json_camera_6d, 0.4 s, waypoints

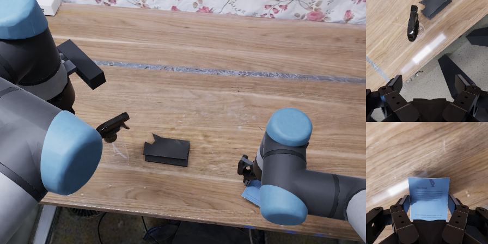R 190 162 886, 0 54 84, 84 46 -29, 62. L -209 21 670, -1 52 85, 68 63 -38, 85. Camera 877, 0 -54 -84
{"right": {"position": [0.190, 0.162, 0.886], "rotation": [0.547, -0.707, 0.449, 0.837, 0.461, -0.294], "gripper": 0.062}, "left": {"position": [-0.209, 0.021, 0.670], "rotation": [0.732, -0.575, 0.365, 0.681, 0.629, -0.376], "gripper": 0.085}}

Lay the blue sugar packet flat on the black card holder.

{"right": {"position": [0.061, 0.085, 0.927], "rotation": [0.656, -0.634, 0.410, 0.755, 0.551, -0.356], "gripper": 0.062}, "left": {"position": [-0.209, 0.022, 0.670], "rotation": [0.732, -0.575, 0.365, 0.681, 0.628, -0.376], "gripper": 0.085}}
